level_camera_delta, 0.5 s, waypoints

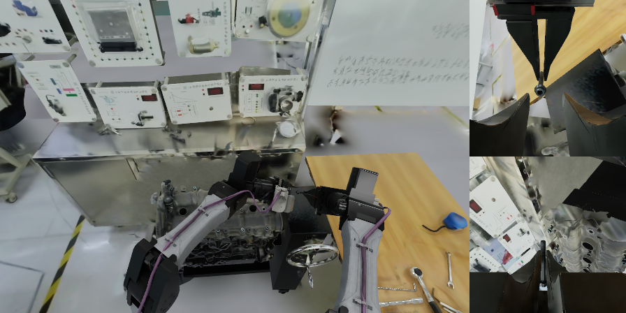R 222 611 431, -13 68 72, -17 70 -70, 5. L 173 602 427, 97 24 -2, -18 69 -70, 35. Camera 888, -1 72 70, 100 1 0

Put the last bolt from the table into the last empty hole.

R500498500500499499495 L507489495504503497501
